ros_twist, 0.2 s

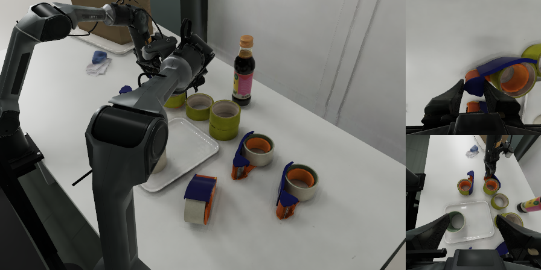R 337 11 223, 11 60 -79, 99 -14 3, 99. L 477 293 62, 15 -5 -99, -5 -100 5, 40. Camera -74 -582 749, 48 54 -69, 75 -66 0

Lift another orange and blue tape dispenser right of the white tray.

right_twist: {linear: {x: 0.000, y: 0.000, z: 0.000}, angular: {x: 0.00, y: 0.00, z: 0.00}}
right_gripper: {position: 0.100}
left_twist: {linear: {x: 0.000, y: 0.001, z: -0.012}, angular: {x: 0.00, y: 0.00, z: 0.00}}
left_gripper: {position: 0.000}
